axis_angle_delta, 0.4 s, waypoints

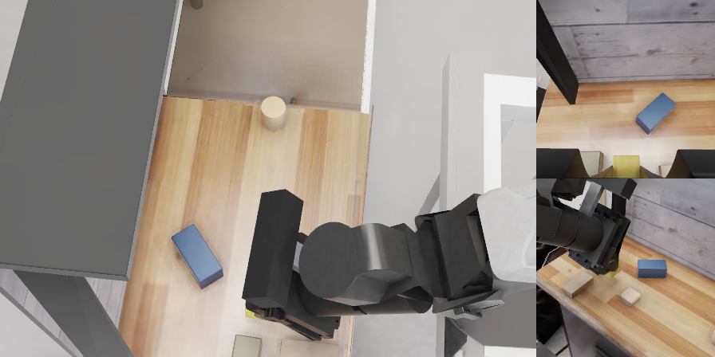R 339 44 54, 78 -5 -63, -6 -100 0, 23. Camera 318 249 831, 4 -40 -92, -99 -11 0

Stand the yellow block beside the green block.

position: 0.3 0.4 -2.0; rotation: -0.14 0.97 0.22 1.1; gripper: 1.3
